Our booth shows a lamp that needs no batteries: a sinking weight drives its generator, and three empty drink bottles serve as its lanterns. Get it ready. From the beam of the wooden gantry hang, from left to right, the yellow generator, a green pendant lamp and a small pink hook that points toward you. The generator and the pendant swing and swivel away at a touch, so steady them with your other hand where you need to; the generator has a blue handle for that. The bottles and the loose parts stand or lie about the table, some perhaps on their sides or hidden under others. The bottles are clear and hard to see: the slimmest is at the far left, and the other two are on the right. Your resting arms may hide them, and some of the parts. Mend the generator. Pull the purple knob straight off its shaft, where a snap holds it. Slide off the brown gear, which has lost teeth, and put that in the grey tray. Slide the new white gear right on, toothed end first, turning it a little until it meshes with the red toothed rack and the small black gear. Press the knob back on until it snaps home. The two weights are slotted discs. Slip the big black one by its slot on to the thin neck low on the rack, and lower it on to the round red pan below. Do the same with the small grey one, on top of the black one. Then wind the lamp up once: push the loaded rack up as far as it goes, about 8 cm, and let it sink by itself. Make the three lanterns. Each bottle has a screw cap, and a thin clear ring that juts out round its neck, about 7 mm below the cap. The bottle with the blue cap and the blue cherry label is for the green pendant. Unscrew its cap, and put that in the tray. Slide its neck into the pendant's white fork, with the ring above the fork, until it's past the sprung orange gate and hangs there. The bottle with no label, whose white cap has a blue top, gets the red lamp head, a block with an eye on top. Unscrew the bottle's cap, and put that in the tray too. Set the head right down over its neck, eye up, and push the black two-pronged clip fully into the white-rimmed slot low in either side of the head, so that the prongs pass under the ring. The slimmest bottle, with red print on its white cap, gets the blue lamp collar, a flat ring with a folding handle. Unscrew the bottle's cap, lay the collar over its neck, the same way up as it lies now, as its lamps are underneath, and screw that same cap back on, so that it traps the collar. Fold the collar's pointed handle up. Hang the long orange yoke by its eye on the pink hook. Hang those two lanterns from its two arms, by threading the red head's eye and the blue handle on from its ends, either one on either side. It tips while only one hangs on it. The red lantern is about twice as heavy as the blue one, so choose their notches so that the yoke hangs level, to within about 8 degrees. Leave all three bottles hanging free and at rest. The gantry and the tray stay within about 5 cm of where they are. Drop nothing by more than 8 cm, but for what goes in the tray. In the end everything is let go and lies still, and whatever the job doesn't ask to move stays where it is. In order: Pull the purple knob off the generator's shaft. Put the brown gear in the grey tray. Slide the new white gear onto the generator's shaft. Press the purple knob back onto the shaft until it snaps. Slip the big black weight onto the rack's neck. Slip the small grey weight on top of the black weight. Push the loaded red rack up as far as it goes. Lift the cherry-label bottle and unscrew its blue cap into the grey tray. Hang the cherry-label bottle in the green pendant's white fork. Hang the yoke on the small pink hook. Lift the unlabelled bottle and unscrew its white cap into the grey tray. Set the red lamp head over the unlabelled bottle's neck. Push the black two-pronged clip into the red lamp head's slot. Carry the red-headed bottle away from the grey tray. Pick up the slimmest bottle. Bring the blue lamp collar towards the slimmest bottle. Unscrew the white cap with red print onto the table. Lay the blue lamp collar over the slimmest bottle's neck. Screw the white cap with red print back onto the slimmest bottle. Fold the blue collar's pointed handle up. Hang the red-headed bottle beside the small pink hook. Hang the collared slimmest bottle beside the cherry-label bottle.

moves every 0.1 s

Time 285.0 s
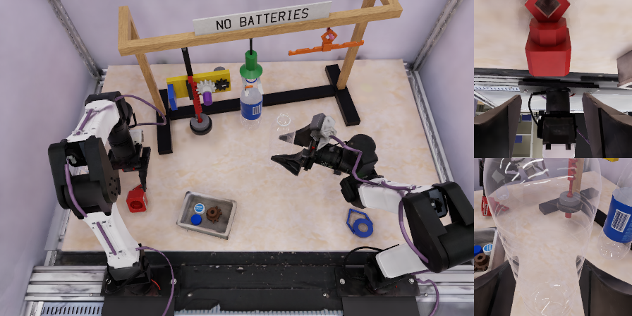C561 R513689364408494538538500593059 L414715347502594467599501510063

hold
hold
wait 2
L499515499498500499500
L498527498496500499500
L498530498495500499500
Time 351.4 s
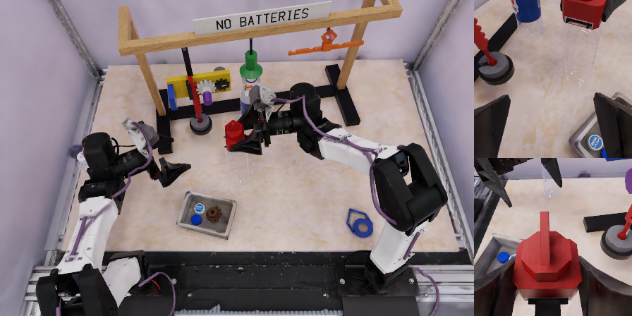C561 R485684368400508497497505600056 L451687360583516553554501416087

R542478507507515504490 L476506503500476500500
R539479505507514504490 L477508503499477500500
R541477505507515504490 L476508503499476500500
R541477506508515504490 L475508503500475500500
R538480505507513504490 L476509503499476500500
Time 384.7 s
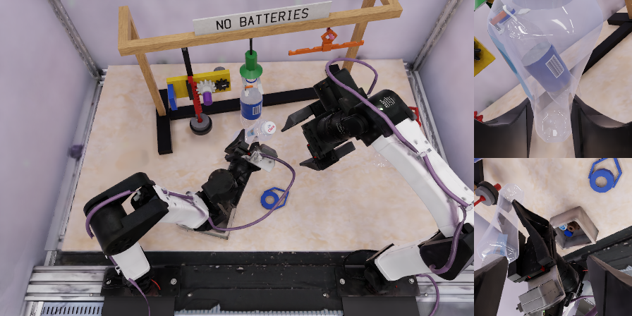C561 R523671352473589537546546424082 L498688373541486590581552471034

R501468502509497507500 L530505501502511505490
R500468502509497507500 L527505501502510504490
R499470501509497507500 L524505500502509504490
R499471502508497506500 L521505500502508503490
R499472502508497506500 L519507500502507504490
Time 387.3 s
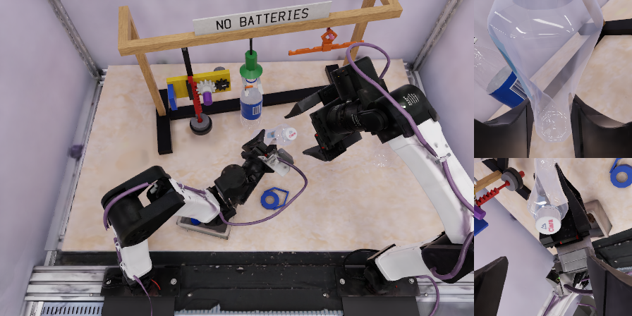C561 R523660353465582544545556430082 L510692373556488582571558460034

hold
hold
hold
hold
R497508503500500500466
R494514507500500499466
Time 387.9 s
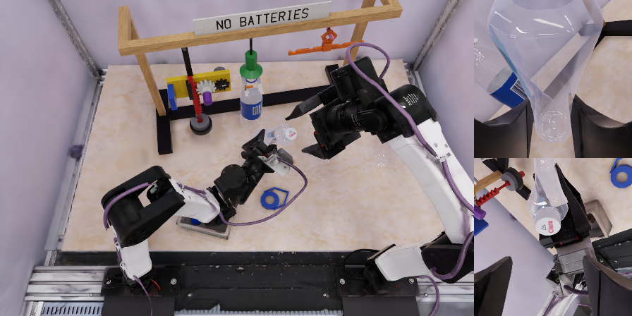C561 R523661354465583544545556430061 L510692373556488582571558460034

R492518509500500499476
R491517509
R492516511
R492515510
R494512508
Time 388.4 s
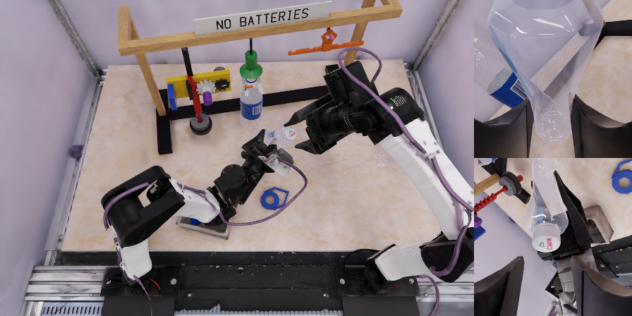C561 R521665356465583544545556430048 L510692373556488582571558460034

R494511507
R494511506
R494513506
R494514506
R495512505
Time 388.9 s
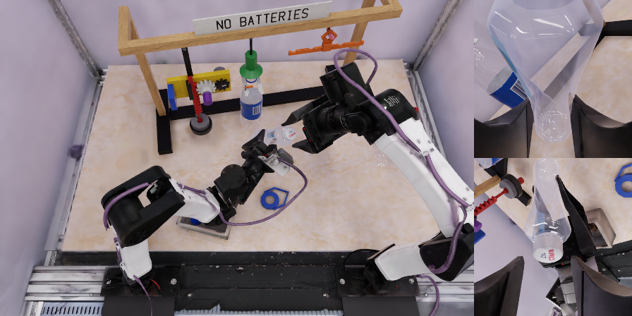C561 R520668358465582544545557431048 L510692373556488582571558460034

R496509503
R496507502
R497506501
R497507500
R498507500
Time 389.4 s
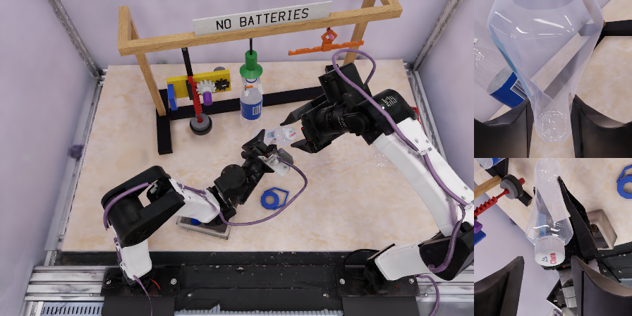C561 R519668359464582545545557431048 L510692373556488582571558460034

R498506500
R499504501
R500502501
hold
hold
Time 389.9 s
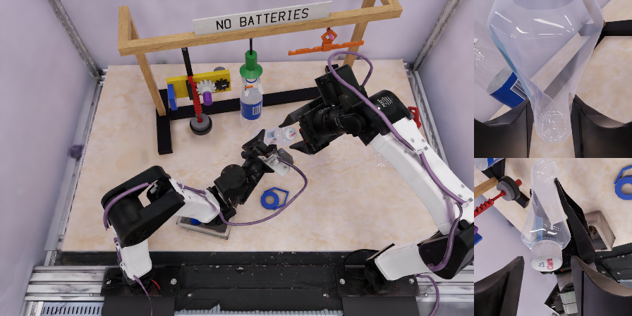C561 R519670359466583544545556430048 L510692373556488582571558460034

hold
hold
R500499500500500500460
R500499500500500500460
R500499500500500500463
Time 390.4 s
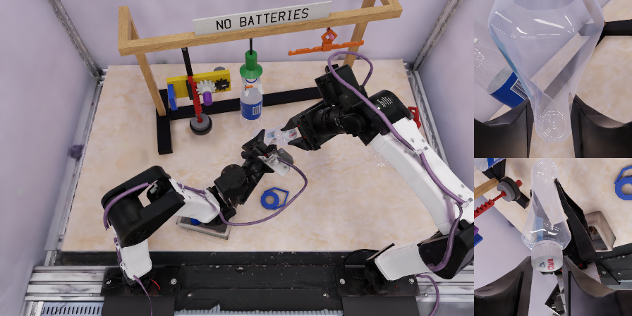C561 R519670359466583544545556430029 L510692373556488582571558460034

R500499499500500500472
R500499500500500500472
R500499500500500500472
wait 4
R500499499509482490490
R501499499517463479490
R501498499525446469490
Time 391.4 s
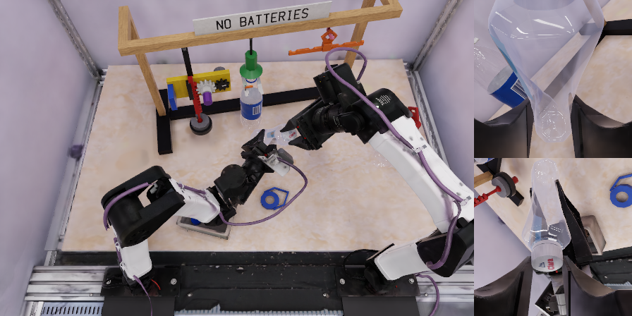C561 R519670359466583545560556442029 L510692374555488582571558460034

R501498499529436464490
R502498498531432462490
R503497498532430461490
R504497498532429460490
R504497498532428460490
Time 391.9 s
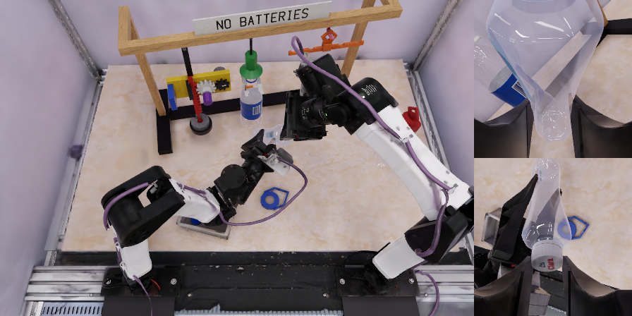C561 R519670359467582546594526520029 L509692374555488583572558461034

R504497499532428459490
R504496499531428459490
R504496500523447470490
R504497502514465481490 L501498500
R503497503508481491490 L502497500
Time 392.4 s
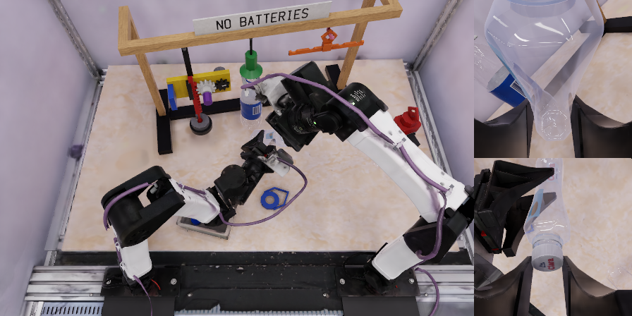C561 R520670358467582546563483576029 L509692374555489583571558460034

R502497502504490495490 L501497500
R501497502503494498490 L501497500
R501497501502496499490 L501497500
R500498501501497500490 L501497501
R500498500 L501497501
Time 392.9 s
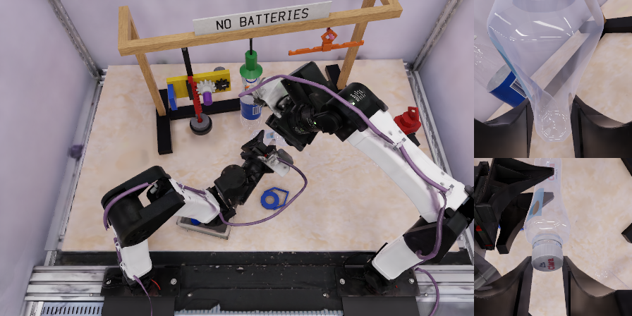C561 R520670359467582546556478580029 L509692374555489582571558460034

R500498500 L501497501
R499498500 L501497501
R499498500 L501497500
R499498499 L501497500
R499498499 L501497501
R499498499 L501498501
R499498499 L501498500
R499498499 L501498500
R499498499 L501498500
R499498500 L501498501
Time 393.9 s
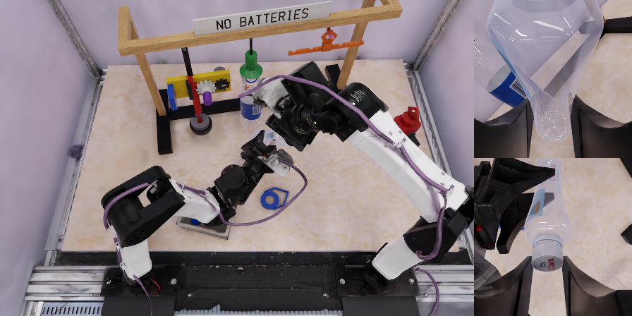C561 R520670359466582546556478580029 L510692373556489582571558460034

L501498501
hold
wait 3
R501498499
R502496498
R503494497
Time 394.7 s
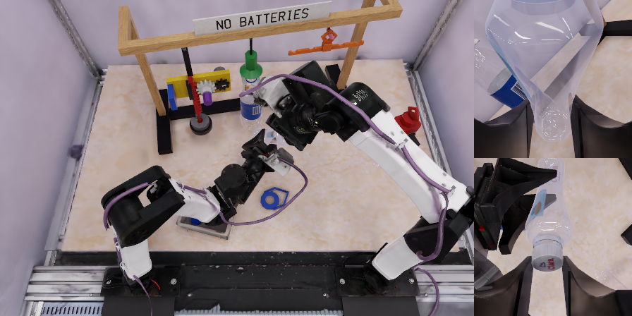C561 R520669359465582546556478580029 L510691374556487582572558460034

R504492495
R505492494 L499504499
R507492493 L498506499
R506495495 L498507500
R506497496 L498508499
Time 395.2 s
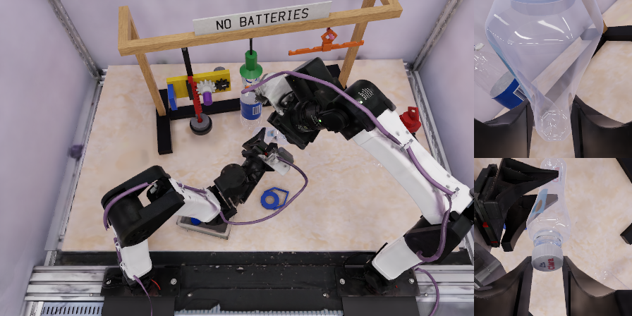C561 R520666358464581546556479580029 L510690374556485582572557461034

R505499496 L498508499
R505500496 L498508500
R505500497 L498507500
R505500497 L498507500
R505500497 L498507499
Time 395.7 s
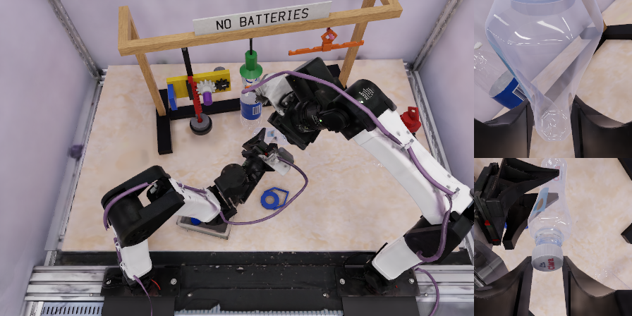C561 R521666357465582546556480580029 L510690374556486582572557460034

R504500498 L498505499
R504500499 L498504500
R503499500
R502499501
hold
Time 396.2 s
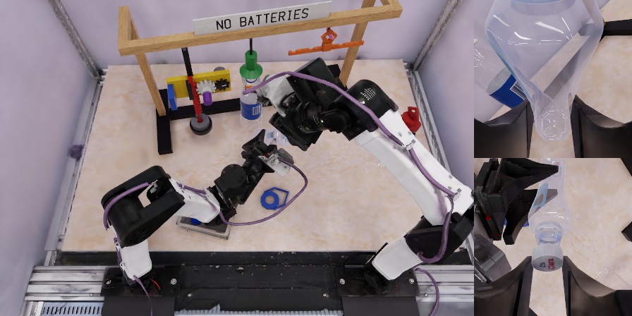C561 R521666356465582545556480580029 L510692374556488582571558460034

hold
hold
hold
hold
L491503496496505498490
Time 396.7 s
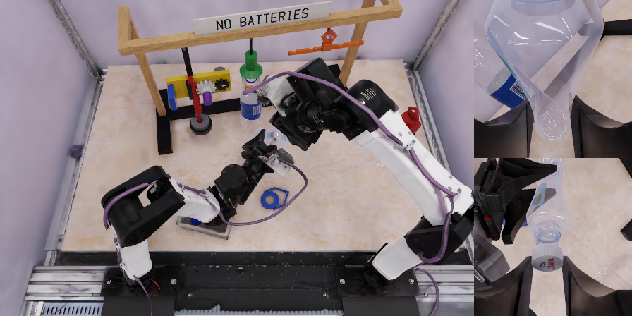C561 R522666357466582546556479580029 L510692373556488582571558460034

L483506491491511497490
R513501499499497496490 L477506487487517495490
R526501499499494493490 L476496486486520492490
R534512503498492489490 L483491485487521490490
R536522507497489488490 L490497482487521492490
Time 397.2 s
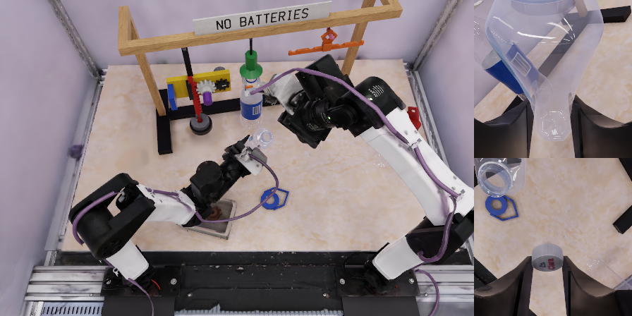C561 R527666358469583546555476580029 L500695371565496576567549445034

R531534509495487487490 L494504481487521494490
R520533505494488489490 L499505484490517496490
R515536507494486489490 L497503485491516496490
R512538510494485490490 L495501485491516496490
R515548513493484488490 L489500484490517496490
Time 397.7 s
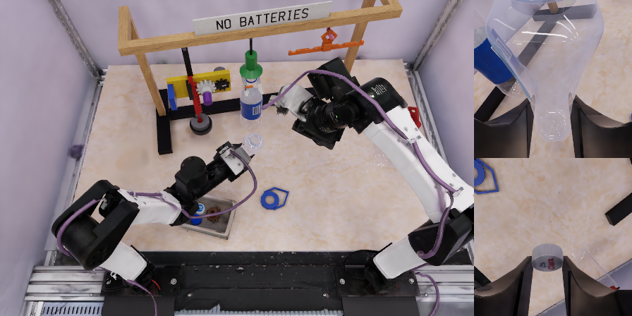C561 R539675361478589539542472587029 L495699367578504563558536427034

R514553515492484488490 L486499484490518495490
R510556516492482488490 L487499481489519495490
R506554516492482489490 L489502480489519495490
R504555514492482489490 L489503478488520495490
R502555512491482489490 L489503478488521495490
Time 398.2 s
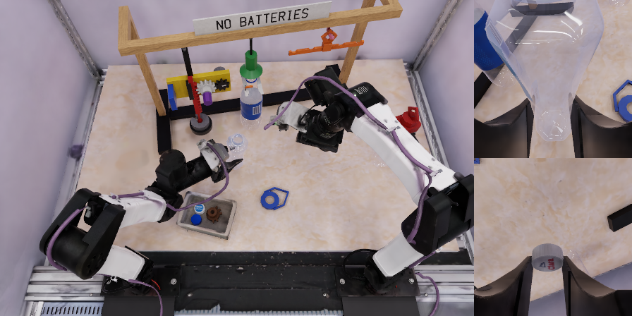C561 R544692366486595529523475594029 L487700365586507550547522415034

R502554509491483490490 L489502478489520495490
R500555507490483490490 L488502477488520495490
R498556505490483490490 L488503476488521496490
R496553503490484490490 L487503477488520496490
R491555500489484490490 L493502481491516497490
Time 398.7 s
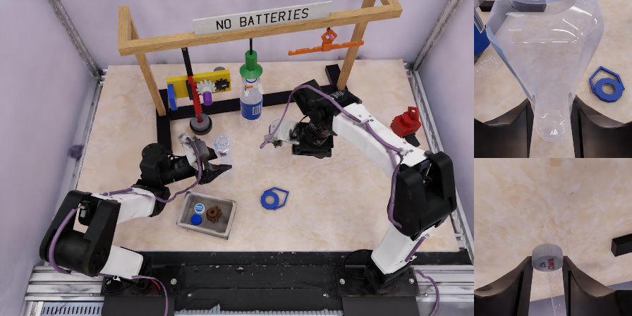C561 R543708369492598518504483598029 L481701361594507534533508406034

R488554497489484490490 L499500484494512498490
R483554493488483490490 L503500488496509499490
R485553491489485492490 L502501493497506500490
R489548490490488493490 L502500495498504500490
R494542491492491495490 L502500497498503500490
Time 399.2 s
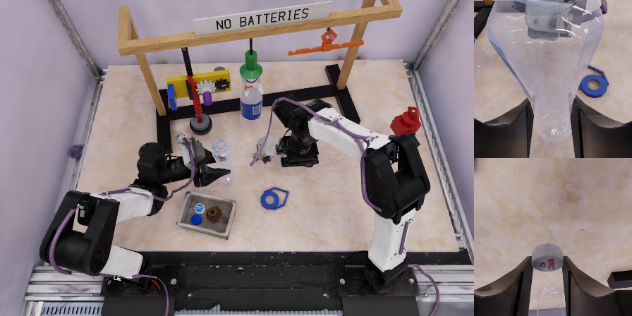C561 R538722370498600509489491599029 L481702358596507527527505404034

R497535491493493495490 L501499499
R498532491494494496490
R500529490494495496490 L501498501
R502528489494496497490 L501497502
R503526488494497497490 L500498502
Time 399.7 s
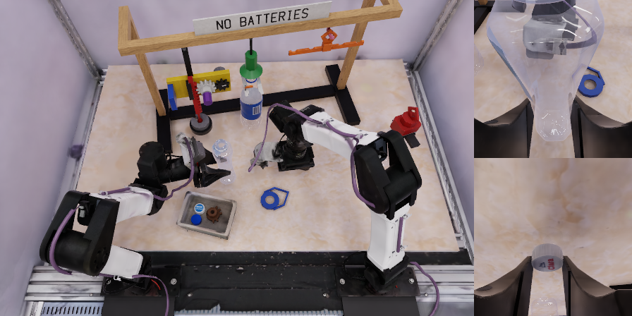C561 R536730371499600508486492599029 L481702357597507525525503403034

R503525488494497497490 L500499502
R503524488494497497490
R503525488494497497490
R504524487493497497490
R504522487493497497490
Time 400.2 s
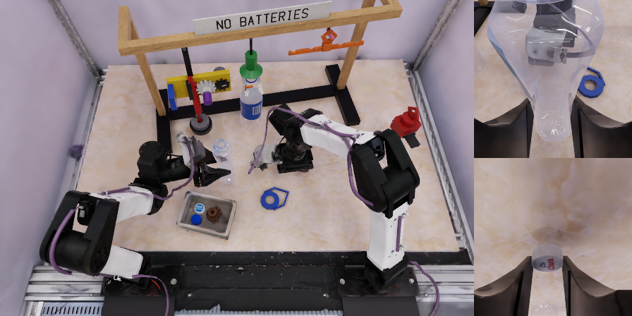C561 R536733371499600508485492599029 L481701357597507525525504403034

R504519487493497497490
R505517486493497497490
R505516486493497496490
R506516486493498496490
R506516486493498496490
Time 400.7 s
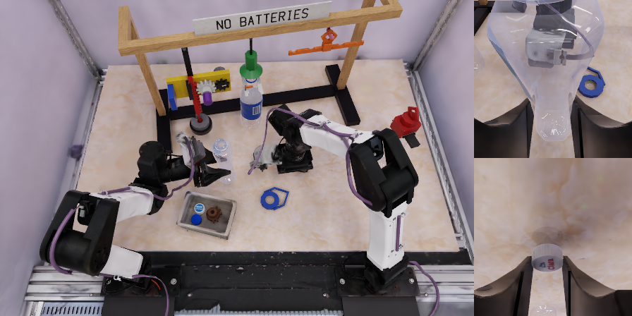C561 R536734371499600507485493599029 L481702357597507525525503403034

R505515486494498497490
R503509490496498498490
R500503495
R498499500
R498499500
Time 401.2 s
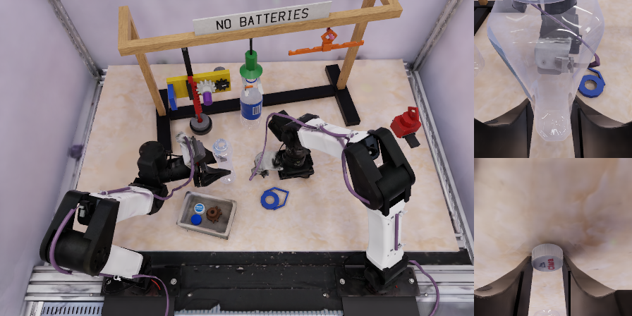C561 R537737368502600503483497598029 L481702357597507525525503403034

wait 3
R499499501500500500520
R499499501500500500520
R499499500500500500519
R500499500
hold
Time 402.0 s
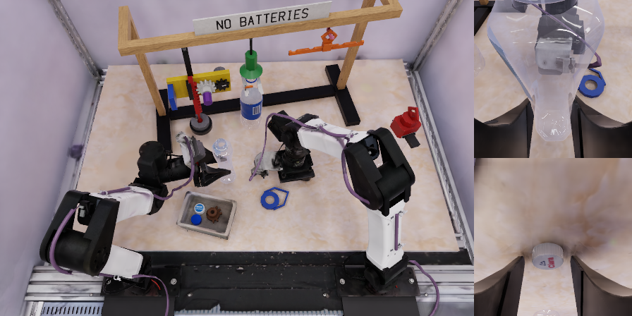C561 R537737368502600503483497598047 L481702357597507525525503403034

hold
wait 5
R500485500500501500535
R500471500500501500535
R496462497498499506525
R492458493497498512500
